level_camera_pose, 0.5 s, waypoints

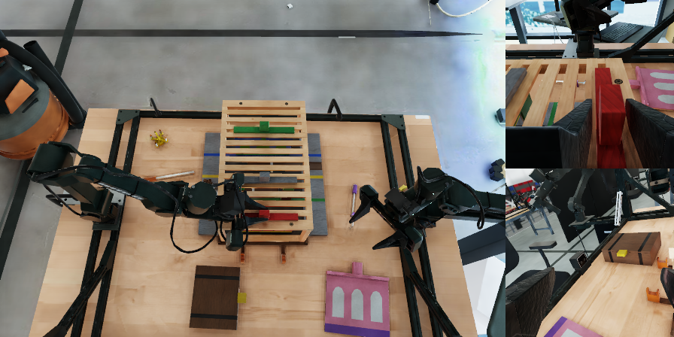R 272 830 203, -85 10 -52, -48 29 83, 80. L 27 843 254, 95 31 -1, -1 0 -100, 24. Camera 1047, 0 91 41, 100 0 0
R568708301415510448452529583080 L507711314595531499499500400024

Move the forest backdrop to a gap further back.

L501709314595531499499500400024
